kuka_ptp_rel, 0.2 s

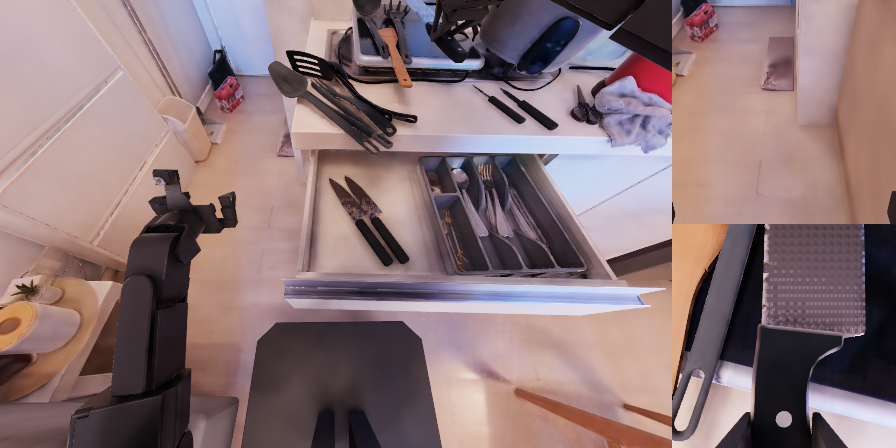R joints -90 31 81 -69 -82 -25 69, 765 -197 105, 49 10 -86, 22 -97 2, 27. L joints -9 -12 11 116 15 -4 -40, 513 300 -104, 93 2 -37, 1 -100 -1, 99. Torso joints 140. Base. Camera 217 25 282, 50 -2 -86, -1 -100 1

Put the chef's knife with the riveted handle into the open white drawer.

R: PTP_REL {A1 0.00, A2 0.06, A3 0.00, A4 -0.40, A5 0.00, A6 -0.43, A7 0.00}
R: GRIP(0.0)
